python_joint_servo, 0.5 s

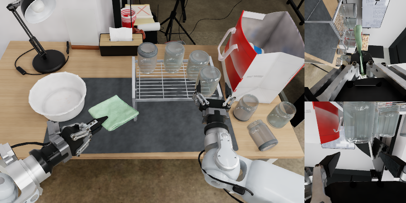R joints 12 33 -58 118 -101 -6 -67, 641 -236 279, 99 -14 0, 14 99 0, 87. L joints 77 50 -21 -132 157 12 41, 476 103 326, 69 -70 -15, 17 -4 98, 6. Camera 153 14 857, 58 -6 -81, -5 -100 4
right.servo_j([0.213, 0.578, -1.018, 2.056, -1.767, -0.110, -1.169])
right.gripper.move(0.087)
left.servo_j([1.341, 0.869, -0.373, -2.302, 2.748, 0.207, 0.716])
left.gripper.move(0.006)

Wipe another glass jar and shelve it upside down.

right.servo_j([0.238, 0.557, -0.995, 2.070, -1.662, -0.050, -1.159])
right.gripper.move(0.101)
left.servo_j([1.342, 0.873, -0.372, -2.302, 2.747, 0.209, 0.719])
left.gripper.move(0.000)
